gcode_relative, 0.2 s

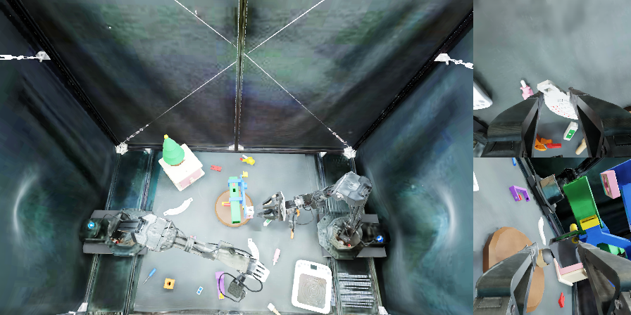R 74 -97 131, -25 97 -5, 42 15 89, 42. L -135 -72 104, 2 -20 -98, 47 86 -16, 26. Camera -217 19 1256, 44 -1 -90, 1 -100 2

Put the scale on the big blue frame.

T1 G91 G1 X-30.4 Y6.3 Z-0.6 A-4.0 B5.5 C4.2 S42.0
T2 G91 G1 X-8.9 Y41.8 Z4.5 A6.7 B3.2 C-11.3 S0.0
